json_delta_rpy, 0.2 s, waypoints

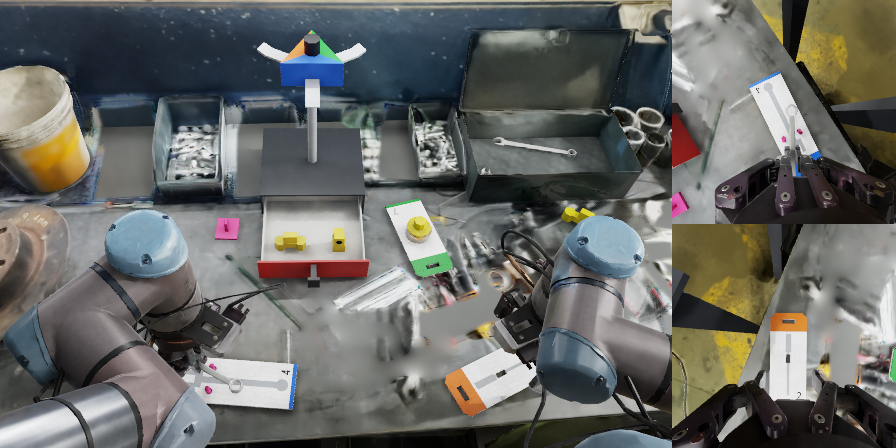R 339 -313 41, 0 1 -100, 91 42 0, 75. L 338 176 54, 0 0 -100, -87 50 0, 11. Camera 5 3 847, 59 -4 -81, -3 -100 3

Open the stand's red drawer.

{"right": {"position": {"x": 0.1, "y": 0.1, "z": 0.2}, "rotation": {"roll": 0.1, "pitch": 0.0, "yaw": -0.1}}, "left": {"position": {"x": -7.9, "y": -31.0, "z": 6.7}, "rotation": {"roll": 0.0, "pitch": 0.0, "yaw": 15.0}, "grip": 0.00}}
